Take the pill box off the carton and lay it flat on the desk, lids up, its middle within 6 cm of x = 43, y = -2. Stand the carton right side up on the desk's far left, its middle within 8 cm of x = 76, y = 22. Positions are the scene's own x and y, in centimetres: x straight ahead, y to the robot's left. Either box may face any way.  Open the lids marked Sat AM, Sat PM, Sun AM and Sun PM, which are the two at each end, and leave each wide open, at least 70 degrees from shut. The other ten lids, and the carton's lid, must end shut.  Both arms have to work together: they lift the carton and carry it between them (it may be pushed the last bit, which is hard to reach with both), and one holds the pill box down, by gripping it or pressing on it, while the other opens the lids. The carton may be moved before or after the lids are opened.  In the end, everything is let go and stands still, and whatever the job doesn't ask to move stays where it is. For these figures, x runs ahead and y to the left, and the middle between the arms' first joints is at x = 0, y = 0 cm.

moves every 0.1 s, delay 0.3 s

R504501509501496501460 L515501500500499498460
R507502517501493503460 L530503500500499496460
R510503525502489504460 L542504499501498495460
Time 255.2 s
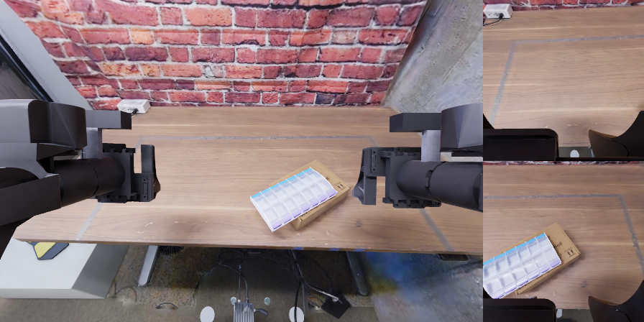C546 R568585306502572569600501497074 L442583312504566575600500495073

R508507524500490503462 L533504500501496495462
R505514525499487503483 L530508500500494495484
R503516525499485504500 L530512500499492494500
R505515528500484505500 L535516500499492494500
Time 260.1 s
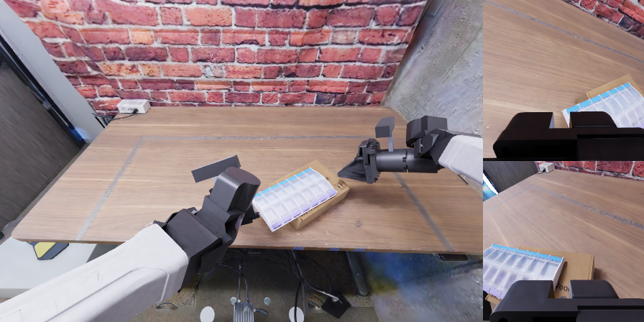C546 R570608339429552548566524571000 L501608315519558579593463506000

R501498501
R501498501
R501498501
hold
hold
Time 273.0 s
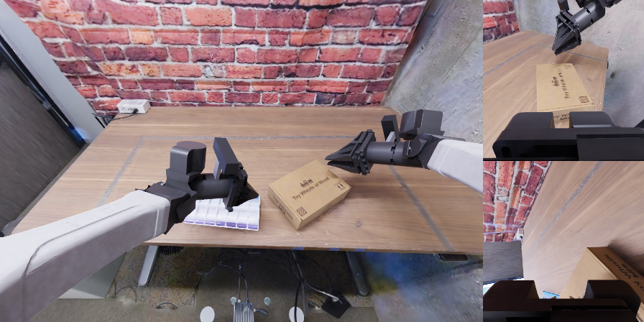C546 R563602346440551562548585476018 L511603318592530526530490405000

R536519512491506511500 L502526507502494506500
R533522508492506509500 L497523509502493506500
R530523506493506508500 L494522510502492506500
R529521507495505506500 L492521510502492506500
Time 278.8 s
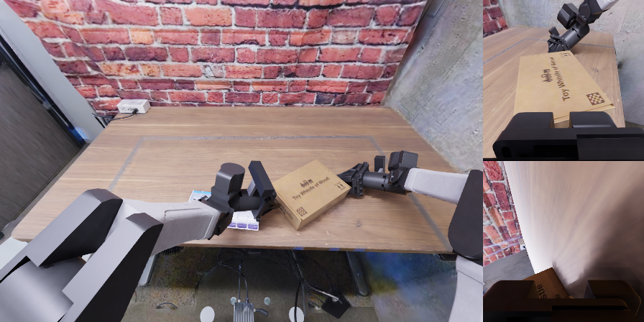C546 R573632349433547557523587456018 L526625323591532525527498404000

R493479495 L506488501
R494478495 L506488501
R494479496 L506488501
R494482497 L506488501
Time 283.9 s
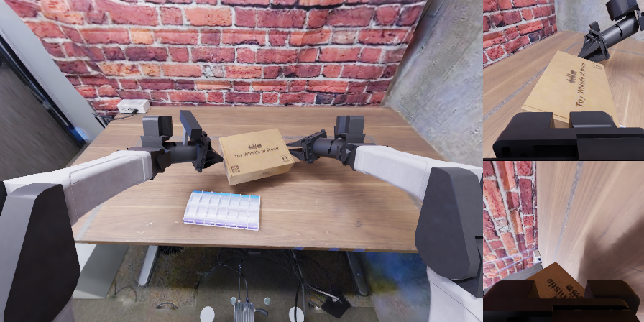C546 R529608369446546570517588455017 L478605357583532546549500413000

R430488516510498504500 L483520502496509494500
R437486515510498504500 L490519500496510493500
R433488514511498505500 L488523499496509493500
R434488513512498505500 L489526497495509492500
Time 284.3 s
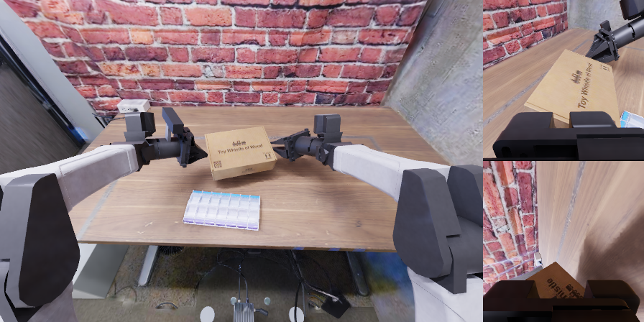C546 R518611373449548572515587453017 L465606362580533550553500415000

R440486513512498505500 L496526495495510492500
R442485512513498505500 L498527494494510492500
R445480512514497505500 L502526492494510491500
R447477513514497506500 L505525491494511491500
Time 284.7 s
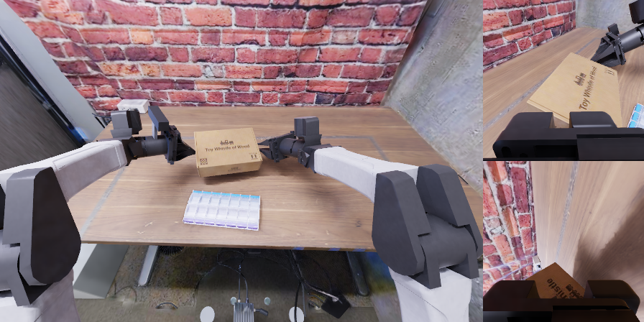C546 R509615374453549573514586451017 L456608366579532553556500417000

R450473512515496506500 L507525489494511491500
R452472511515496506500 L509525488493511491500
R454472510515495506500 L512526487493510491500
R455472510516495507500 L513527487493510490500
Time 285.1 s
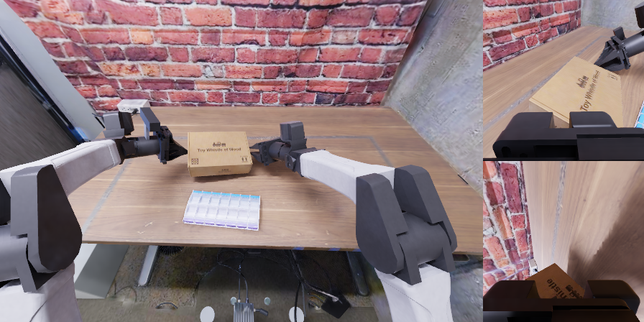C546 R503618375456551574513585449017 L450609368578532554557500418000

R455473509515495507500 L513527487493510490500
R455472509516495507500 L513528488493510490500
R454471510516494507500 L512527489494510491500
R456467510517494507500 L514524488494510491500
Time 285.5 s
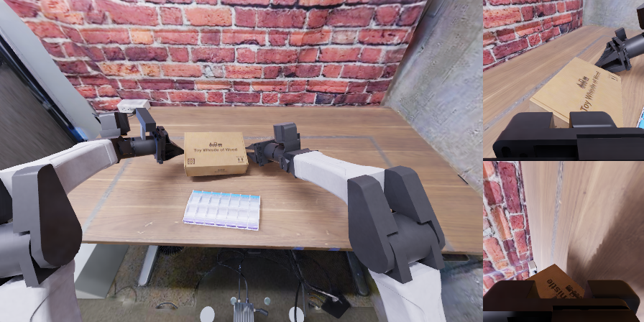C546 R500620376458552574512585448017 L448610369578532554557500418000

R458465509517493507500 L516522487494510491500
R461464508517493507500 L518521486494511491500
R462464508517493507500 L519522485494511491500
R462464508517493507500 L519522485494511491500
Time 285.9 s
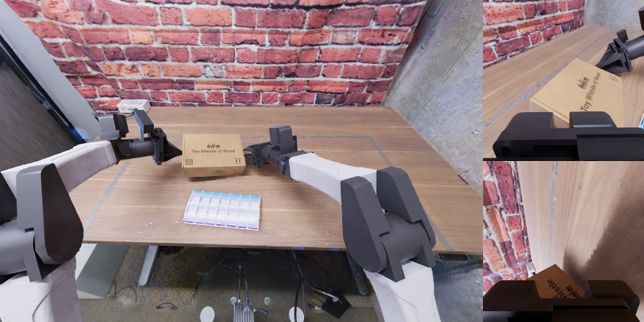C546 R498622376459552575512584448017 L446612370577532555558499419000

R462464508517493507500 L519523484493510491500
R462464508517493507500 L519523485493510491500
R462464508517493507500 L519523484493510491500
R462464508517493507500 L519523484493510491500
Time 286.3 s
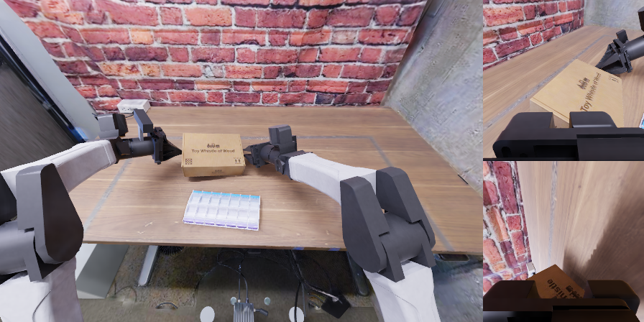C546 R498622376459552575512584448017 L446611370578532555558500418000

R464469508516493507500 L521530484493511491500
R466473507514494507500 L522537484494511491500
R465476507515494507500 L522542483494511491500
R464480507515493507500 L522547483495511491500
R463483506515493507500 L522550483495511491500
R462486505514492507500 L523550482495511491500
R462487503513492506500 L523548483495511491500
R462488502513492506500 L523543483496512491500
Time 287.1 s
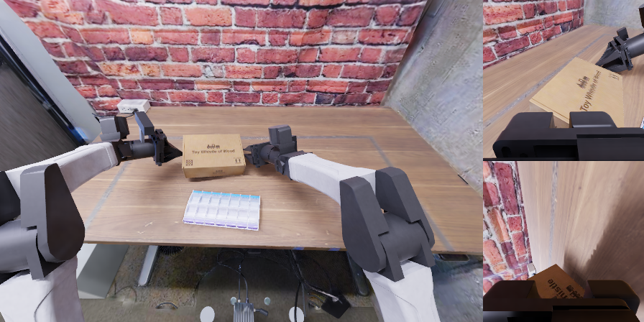C546 R498622377460551576511585448017 L446616370578531554557500418000

R462494500511492505500 L522541483495511491500
R463501499510492504500 L521541481494510492500
R468508500508493503500 L518543479492508492500
R474514500506495501500 L514545479491507493500
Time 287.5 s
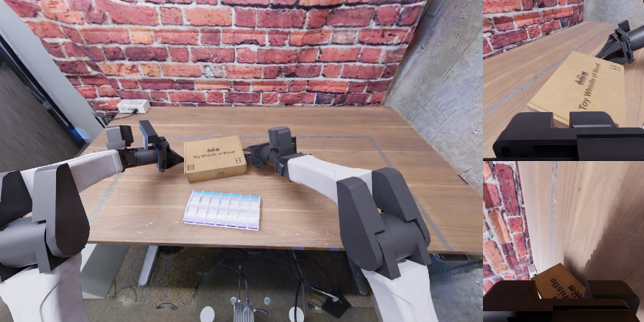C546 R498624378460551576511585449019 L446622370578532554557499418000

R485517504505498499500 L507544481491504494500
R496521508503502498500 L499546482490502496500
R505520510503503497500 L492543483491501497500
R514518513503505496500 L485539485492499498500
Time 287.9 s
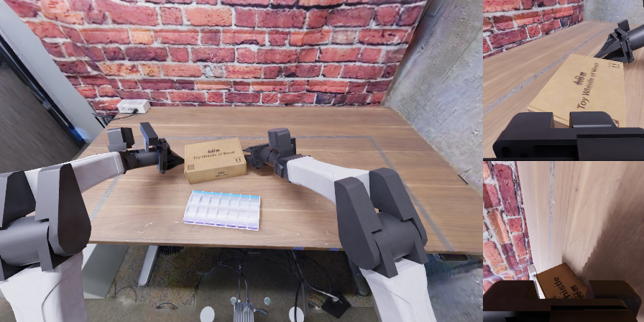C546 R498624378460550577510586449019 L446623370578531554557499418000

R518509510502504497500 L482525486493499498500
R521499508501502497500 L481511488494500498500
R534485500494506496540 L482495481493492498500
R544471490488509494540 L483480474492483499500
R551468481483512492540 L485477467490476499500
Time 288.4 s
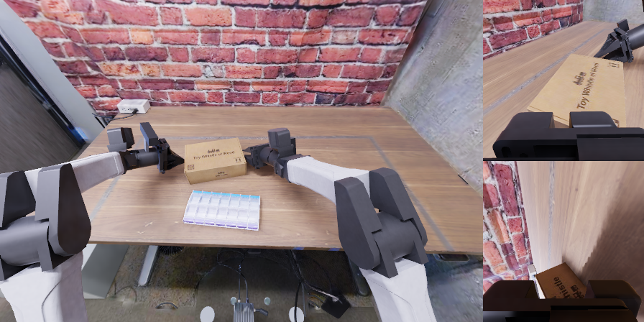C546 R498624378460550576510586449019 L445622370579531553556500417000

R556467480483515492521 L485477472492472501500
R549484489487514492506 L483493485494477501500
R548507483484516491500 L490513483492476501540
R548523476479517489500 L497529478489474500540
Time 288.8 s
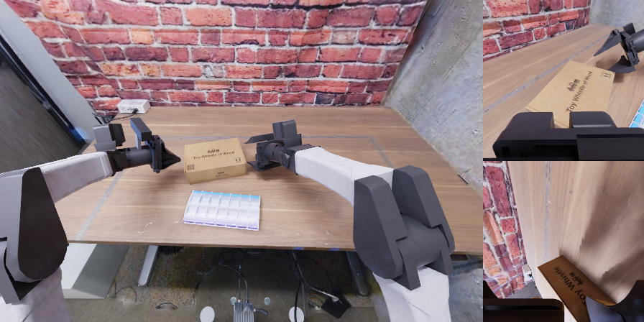C546 R503613371461560570511578439073 L444608362570532564568498426000

R544526481482515490500 L497537477487478499540
R546516480484516489500 L503529478490477500540
R547507479486517489500 L506521479493474501528
R546503483489516489500 L504521478493476501516
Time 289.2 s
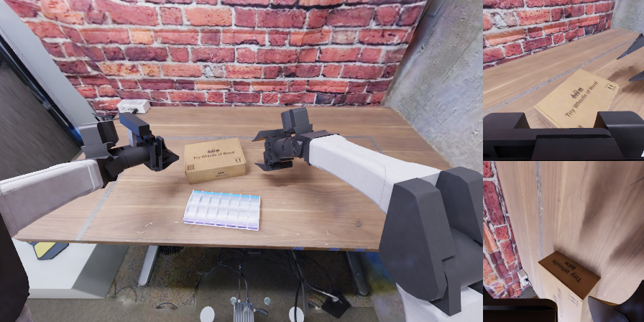C546 R509613361467573559510565425073 L447606356558535574580496440046

R546501479489516489500 L510520481493476501500
R546504476488516488500 L508522486493474502500
R545508476488516488500 L503528485491474502500
R544510473487515487500 L504532487490474502500
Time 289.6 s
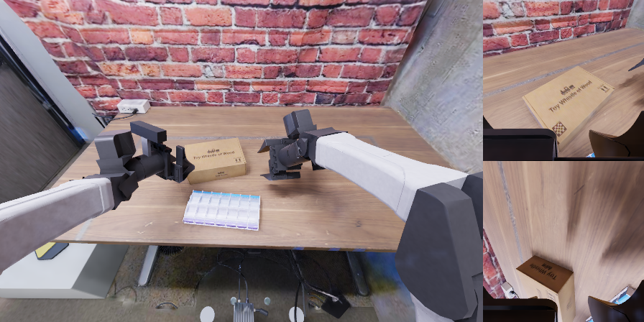C546 R513612350473583549506552415073 L456604351543536583589497455074

R542510470487515487500 L500534491490473502500
R540509470487515487500 L497536492490473502500
R537509467487514488500 L499540491490474503500
R534509465488513488500 L498543492490473503500
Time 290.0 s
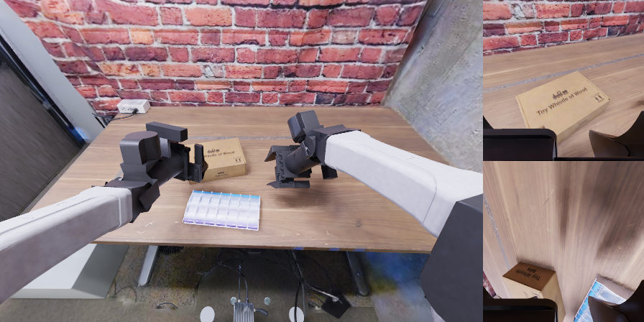C546 R518613340480590539502540409073 L464603349530537588595496469074

R533510464488513487500 L497547493490474504500
R530508477492511488500 L491547495489478504500
R525507482494509488500 L488548497489480504500
R522507485496508489500 L486545498490482505500
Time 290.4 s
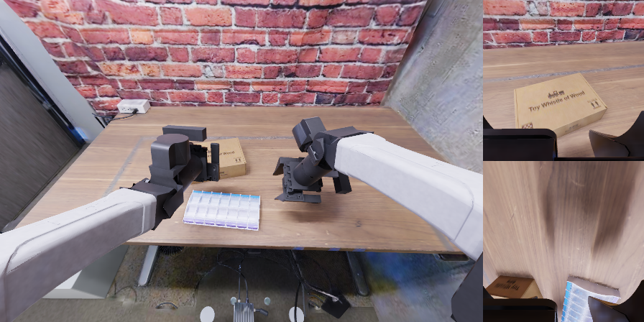C546 R522614327486596526495525403073 L472604348515538591599495486074

R521507485496507489500 L487545497490483505500
R521506488497506489500 L490546495489486505500
R521504493498506490500 L489547493488488505500
R521505495499505490500 L486545493488489506500
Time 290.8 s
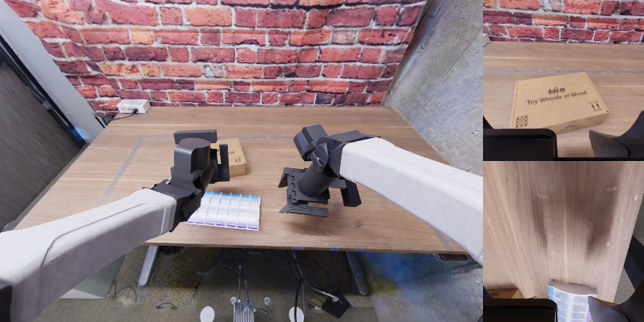C546 R523615319490598518491517402073 L475607349503538592600494499074

R520505497500505490500 L485546492488490506500
R519504498501504490500 L486547492487491507500
R519504499501504490500 L486549491487491507500
R519503500501504490500 L486549491487491507500
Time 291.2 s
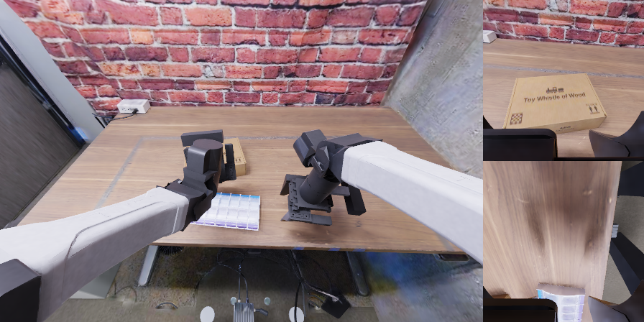C546 R524616314491599513488512401073 L477607349498538593600493505074

R519503502501504490500 L485548490487492507500
R519503505502504490500 L483546490487493507500
R519503507503503491500 L481545490487494507500
R519503508504503491500 L481544491487495507500
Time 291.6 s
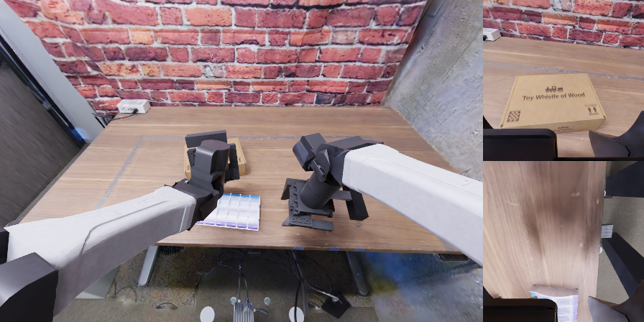C546 R524616311492599510487509401073 L479609349494538592599492509074

R519503509504502491500 L482544491487496508500
R519502510504502491500 L482544491487496508500
R517502510504502492500 L483540491488497507500
R514501509503501493500 L487529492491498505500
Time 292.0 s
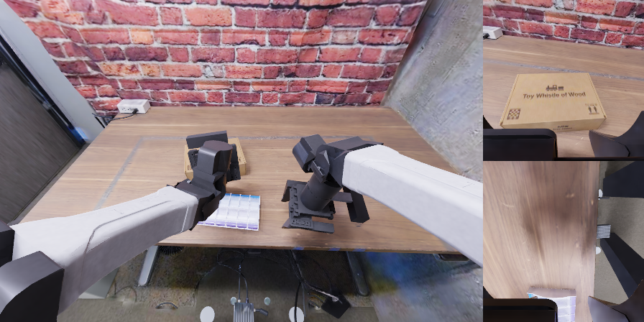C546 R524616310493599509487508401073 L478610349493539592599493511074

R509501508503501495500 L491514495496498503500
R506500507502501497500 L492506497
R503499506 L494504499
R501499505 L496504498
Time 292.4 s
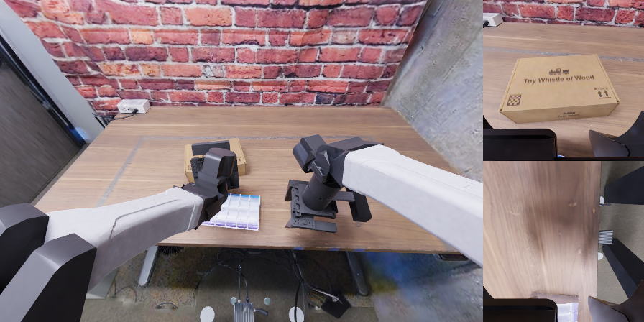C546 R527617311499599511486511402073 L476619347489547587599500513074

R500499504 L498503499
R500499504
R499499504
R498499504 L502498501
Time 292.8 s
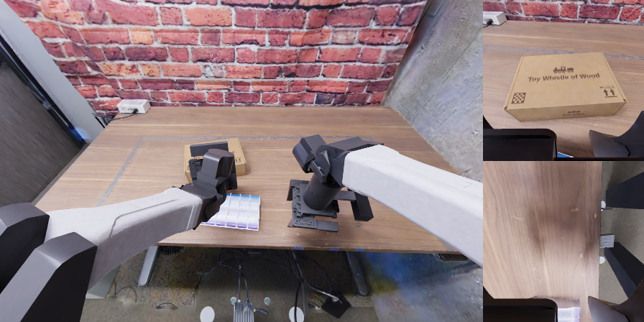C546 R528617311501599512486512402073 L474620346487548587599501514074

R498500502 L502498501
R498501501 L502498502
R499502500 L502497502
R499502500 L502497502
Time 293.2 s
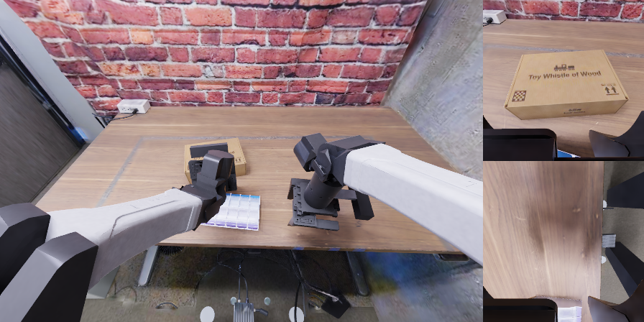C546 R528616312501599513486513402073 L474620346487548587599501514074

R499502500 L502497502
R499502500 L502498502
R499502500 L501498501
R499502500
R499502500
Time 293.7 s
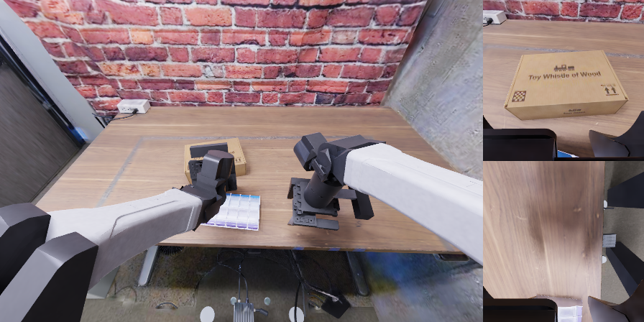C546 R528616312501599513486513402073 L475620346487548587599500514074

R499502500
R499502500 L501509509500499500500
R500502500 L501519518500497500500
L501521526500496500500
L500512530501495499500
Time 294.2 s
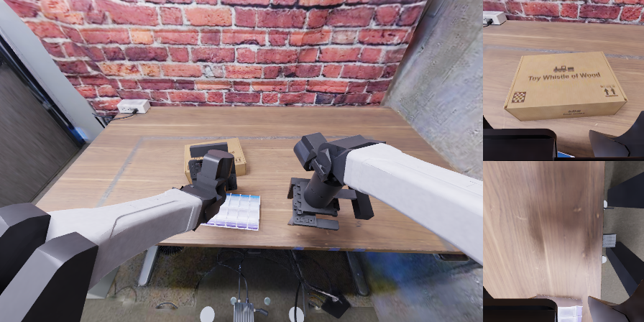C546 R528617312501599513486513402073 L475622347487548587599501514074

L497496533503495498500
L496486535505496497500
L490487538504497498500
L485493539
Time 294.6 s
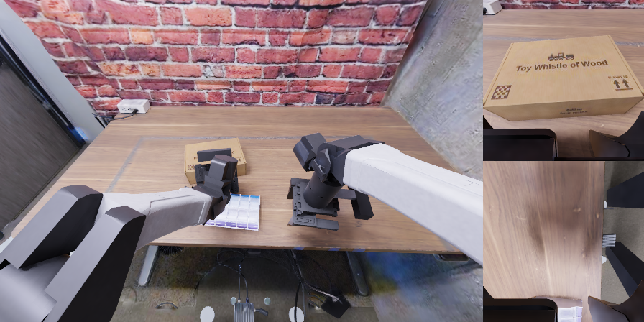C546 R528617312501599513486513402073 L475630353484550585599503516074

L480496543
L476496544
L476496538
L477497537498502501500
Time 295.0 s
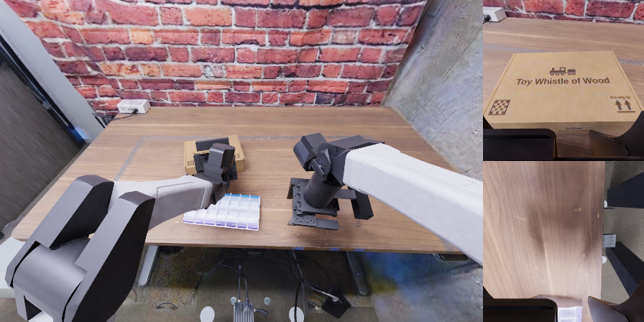C546 R528617313501599513486513402073 L471628366482546587598499521074

L478498537497503501500
L482499532497503501500
L484499530497503501500
L487501527497503501500
